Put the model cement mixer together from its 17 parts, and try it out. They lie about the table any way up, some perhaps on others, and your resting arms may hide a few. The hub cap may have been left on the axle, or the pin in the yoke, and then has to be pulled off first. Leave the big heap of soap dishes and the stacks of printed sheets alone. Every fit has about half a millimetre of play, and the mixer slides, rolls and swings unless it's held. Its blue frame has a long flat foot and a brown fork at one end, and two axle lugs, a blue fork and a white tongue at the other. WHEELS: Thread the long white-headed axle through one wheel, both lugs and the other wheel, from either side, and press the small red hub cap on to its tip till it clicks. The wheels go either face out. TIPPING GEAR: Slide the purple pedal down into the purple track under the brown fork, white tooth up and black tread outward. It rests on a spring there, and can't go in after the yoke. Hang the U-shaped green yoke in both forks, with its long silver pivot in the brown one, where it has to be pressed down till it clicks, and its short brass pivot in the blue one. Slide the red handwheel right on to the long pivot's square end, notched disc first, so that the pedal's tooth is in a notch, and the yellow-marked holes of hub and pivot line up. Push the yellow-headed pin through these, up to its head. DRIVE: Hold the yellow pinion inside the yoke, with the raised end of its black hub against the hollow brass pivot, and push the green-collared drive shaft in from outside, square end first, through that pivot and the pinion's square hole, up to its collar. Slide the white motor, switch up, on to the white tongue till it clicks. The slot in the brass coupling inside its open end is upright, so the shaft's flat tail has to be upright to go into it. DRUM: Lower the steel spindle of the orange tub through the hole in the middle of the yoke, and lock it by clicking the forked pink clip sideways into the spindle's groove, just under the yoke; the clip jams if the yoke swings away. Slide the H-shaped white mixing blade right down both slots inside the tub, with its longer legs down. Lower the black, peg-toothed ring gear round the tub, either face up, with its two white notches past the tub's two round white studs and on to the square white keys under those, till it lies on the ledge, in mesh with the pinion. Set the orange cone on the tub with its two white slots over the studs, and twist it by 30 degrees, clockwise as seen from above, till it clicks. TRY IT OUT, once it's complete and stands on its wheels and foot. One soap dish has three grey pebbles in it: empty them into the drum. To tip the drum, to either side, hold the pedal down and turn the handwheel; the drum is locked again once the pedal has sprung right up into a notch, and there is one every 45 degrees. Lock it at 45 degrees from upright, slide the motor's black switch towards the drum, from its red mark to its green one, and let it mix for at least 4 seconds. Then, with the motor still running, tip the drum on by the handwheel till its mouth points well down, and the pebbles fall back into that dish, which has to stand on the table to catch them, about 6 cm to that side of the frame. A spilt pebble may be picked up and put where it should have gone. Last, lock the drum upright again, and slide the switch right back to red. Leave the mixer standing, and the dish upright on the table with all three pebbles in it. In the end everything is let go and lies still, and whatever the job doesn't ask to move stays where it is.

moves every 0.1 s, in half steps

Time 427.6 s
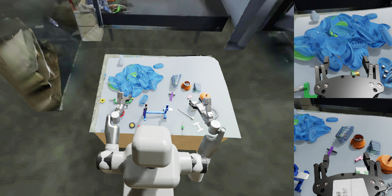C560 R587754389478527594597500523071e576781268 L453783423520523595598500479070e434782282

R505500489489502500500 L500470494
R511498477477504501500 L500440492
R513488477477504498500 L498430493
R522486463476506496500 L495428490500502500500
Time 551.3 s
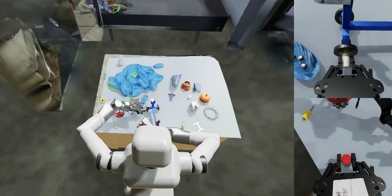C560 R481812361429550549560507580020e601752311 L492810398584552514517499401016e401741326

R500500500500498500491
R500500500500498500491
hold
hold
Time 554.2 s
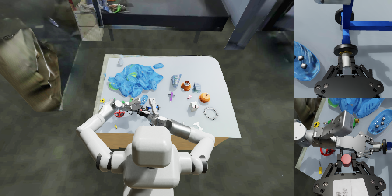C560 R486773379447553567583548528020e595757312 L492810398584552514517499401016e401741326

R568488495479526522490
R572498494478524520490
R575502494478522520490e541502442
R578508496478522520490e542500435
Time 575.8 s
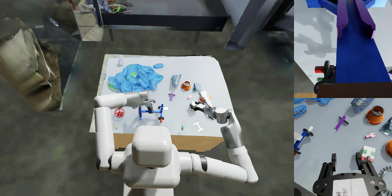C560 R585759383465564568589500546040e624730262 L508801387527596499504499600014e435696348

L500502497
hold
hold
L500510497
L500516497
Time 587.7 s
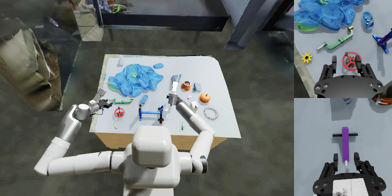C560 R554803425513581557597500477033e592748323 L426760390541564564584500446040e372715273

R506532520
R505526515
R503522514
R505520513
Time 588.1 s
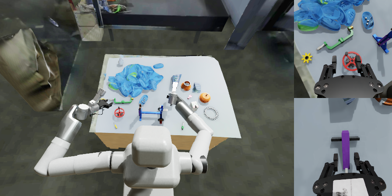C560 R555808428514581556597500476033e589749324 L426760390541564564584500446040e372715273

R503516511
R502514510
R502512507
R502512507
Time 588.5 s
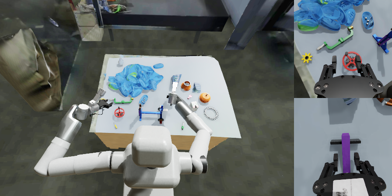C560 R556811430514581556597500476033e588749325 L426760390541564564584500446040e372715273

R502512507
R500508506499500501491
R500504503499500501491
R501502501500500500487
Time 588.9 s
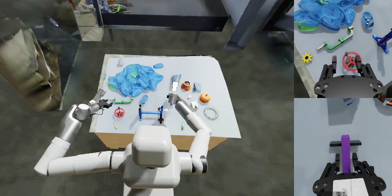C560 R556812431513582556597501476024e587749326 L426760390541564564584500446040e372715273

R499502501500500500492
R500502500500500500485
R500502500500500500489
R500502500500500500493
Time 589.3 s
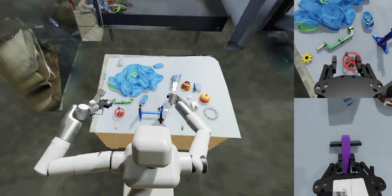C560 R556812431513582556597501476016e587749326 L426760390541564564584500446040e372715273

R500502500500500500493
R500502500500502500493
hold
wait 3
R500484500
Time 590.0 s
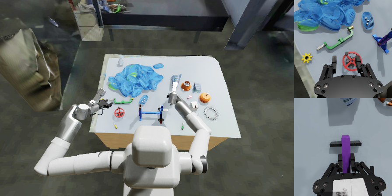C560 R556812431514582556597501475016e587749326 L426760390541564564584500446040e372715273

R500466500
R499452501
R502450504
R500468503
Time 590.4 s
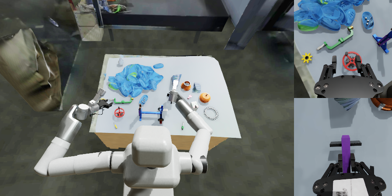C560 R556805431514582556597501475016e588747326 L426760390541564564584500446040e372716273

R500486503
hold
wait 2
R486476503504498507490 L504498501516502504500
R469454507510496515490 L509496503530504506500
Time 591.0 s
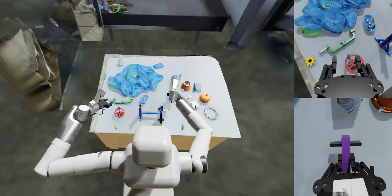C560 R554801431510581558597504476016e589747326 L427758391541559569584506445040e373716271

R459440505513496521490 L517504497530506506530
R458440501513496524490 L523504497526506505530
R462446503512496519490 L524504498520504505521
R463444501512498519490 L527502501520504505505
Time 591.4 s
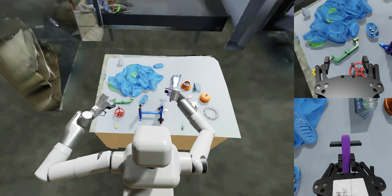C560 R546790432497576565596521480016e592747324 L431757391541547578581521446069e373718267

R459440497512496522490 L533498500521506506500
R460440495513496521490 L534500499521506506500
R463440495513496521490 L538500500521506506500
R459440491512496522490 L544500503521506506500
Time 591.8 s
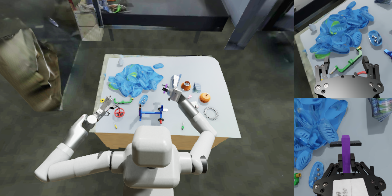C560 R537778431484569571592537485016e594747322 L437755393541534584578534448069e373717268

R463438490512496522490 L547500503520506505500
R461438486512494522490 L551500501520506505500
R463438484513496521490e501518484 L552498503521508506500
R464440483513496521490e498520484 L554498501521508506500
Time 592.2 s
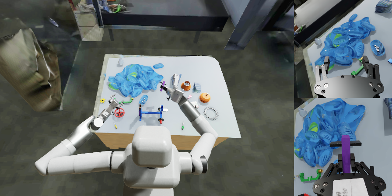C560 R530765428472559576586551492016e596749319 L446753394543521588575546453069e372714276

R461442477512494522490 L554498504521506506500
R463442476511494524490 L560498504521506506500
R467442477511496521490 L560500504521508506500
R468442470511494521490 L560500504521508506500e511502570
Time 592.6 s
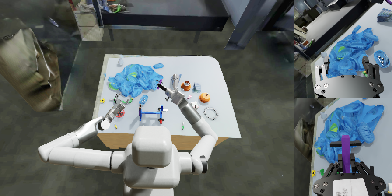C560 R522753424461547579577564500016e597752316 L456750396545507589572557460069e373710290

R466442466512494522490 L561498505523508508500e513514568
R471446467512496522490 L558500505520506505500
R471450461512494522490 L560500507520506505500
R470450456511492524490 L561494508523506508500
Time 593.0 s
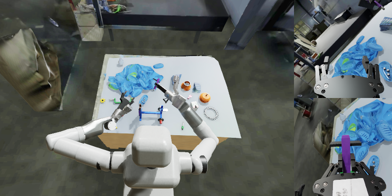C560 R516742417451533580565575509016e598754312 L467748398548494588568566468069e377712303

R475454457511494521490e498526473 L560494507523508508500
R476456453511494521490e495528470 L564492508526508508500
R474456446511494524490 L568490512529506508500
R482472461506496517490 L554494507520506505500
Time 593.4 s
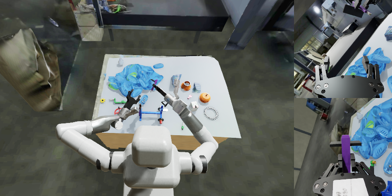C560 R511733407444519580553583517016e598759307 L479745400552480583563574479069e384715317

R494490483500498506490 L555492508521506506500e530528542
L561486514530506509500e538534547
L567486514533508509500
L557490512531508508500
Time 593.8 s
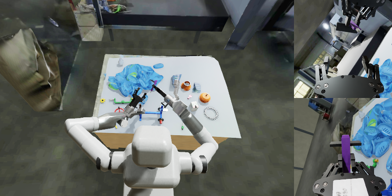C560 R510732406443519580551584517016e598759306 L490741402557466575558581493069e391720325

L540494510521506506500
L531496508517504505500
L529494508520504505500e520526514
L526496508519504504500e519528509
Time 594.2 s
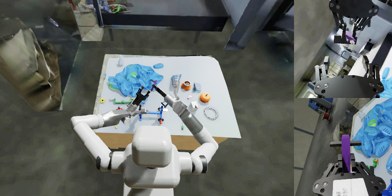C560 R510732406443519580551584517016e598759306 L496739404560458567555583503069e396723330

L519500509513502504500
L513500504507502501500
L511498502509502503500
L511498502513502504500
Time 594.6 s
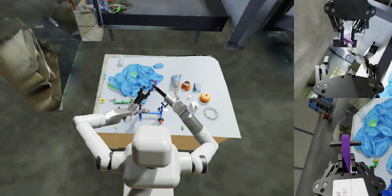C560 R510732406443519580551584517016e598759306 L498738405562454563554584509069e399725332

L513498504516504504500e510522501
L514500505513504504500e510524501
L512500508511502502500
L509500503509502503500
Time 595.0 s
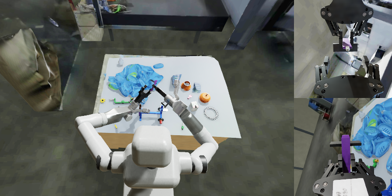C560 R510732406443519580551584517016e598759306 L500737406564449557552584516069e401728333

L504502501
L503504500
L503504497
L503504497
L503504497
L503504497
L503504497
L503504497
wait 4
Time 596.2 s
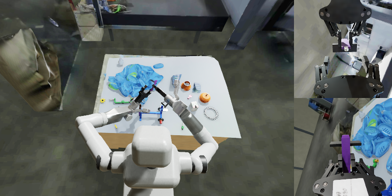C560 R510732406443519580551584517016e598759306 L501737406564449557551584517069e401728333

L513488515
L526480528497500500500
L525474529
L529470530
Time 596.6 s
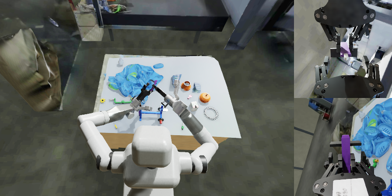C560 R510732406443519580551584517016e598759306 L505735410565450558551584515069e404728335

L535466539e526506516
L528470529e520508511
L512482517
R494506497 L502492510499498499482
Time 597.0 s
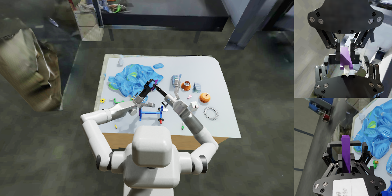C560 R512731407444518581552584517016e598759306 L510731414565450557552584515068e407728337

R493506496 L500494508499498499482
R490506493 L500496506500498500487
R487502490 L500498506500498500495
R486502489 L499498504
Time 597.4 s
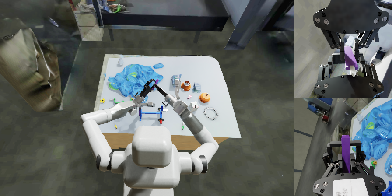C560 R513732408445519581552584516016e598759306 L510730414564450558552584516054e407728337

R486502489 L499498504
R486500489 L499498504
R486500489 L499498504
R484500491 L499498504
R484500491 L499498504
R486500489 L499498504
R486500489 L499498504
R486500489 L499498504
R484500491 L499498504
R484500491 L499498504
R486500489 L499498504
R486500489 L499498504
R484500491 L499498504
R484500491 L499498504
R486500489 L499498504
R486500489 L499498504500500500516
R486500489 L499498504500500500516
R487502490 L500498506500498500512
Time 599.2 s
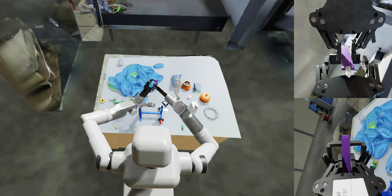C560 R512731407444518581552584517016e598759306 L510731414565450557552584515068e407729337

R490506493 L497496506
R490506493 L497494506
R491506495 L497494506
R491506495 L497494506
R490506493 L497494506
R490506493 L497494506
R491506495 L497494506
R491506495 L497494506
R490506493 L497494506
R490506493 L496494504
R490506493 L496494504
R491506495 L497494506
R491506495 L497494506
R490506493 L496494504
R490506493 L496494504
R491506495 L497494506
R491506495 L497494506
R517500494 L481508491
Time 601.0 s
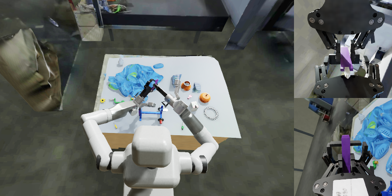C560 R512731407443518580551584517016e599759305 L510731414564450558552584515070e407729337

R544494492 L464520477
R571488498 L457530473501500501500
R579482501 L464534471
R576484501 L467530474
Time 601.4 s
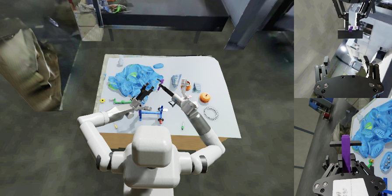C560 R524729405442519579551584517016e606755300 L503735409564449557552584516070e403730334

R562486504 L480518484
R548490507500504500490 L491508495e490514488
R497502509e486512506 Le495514490
R455512507 L496502502
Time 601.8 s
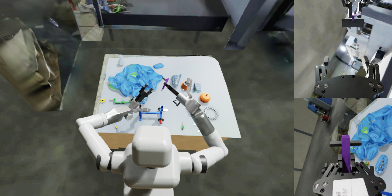C560 R528728406444519581552584516016e608754298 L501737407564449557552584516070e401731331

R435512502
R446506502
R458506501
R466506501
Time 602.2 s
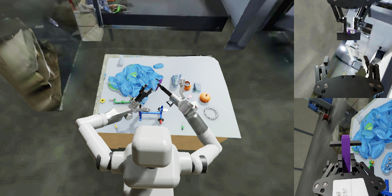C560 R518730407444519580552584516016e602758303 L501737407564449557552584516070e400731331

R473504502
R479502502
R483502503 Le498510493
R486504503 Le498512493
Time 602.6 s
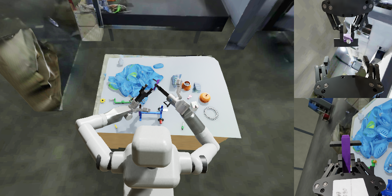C560 R514731407443519580552584517016e599759305 L501737407565449557552584516070e400732331

R487502505
R489502503
R487502502
R492502503
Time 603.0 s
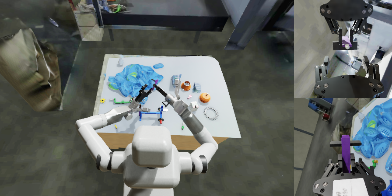C560 R512731407443519580552584517016e598760306 L501737407565449557552584516070e400733330

R497500503
hold
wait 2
L516488515501502499500
L535474530503504500500
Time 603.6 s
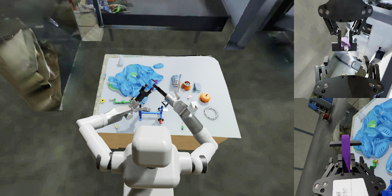C560 R512731407443519580551584516016e597760306 L503736409565449557552584516070e402733332

L545462537
L545458537
L532470525
L517482514
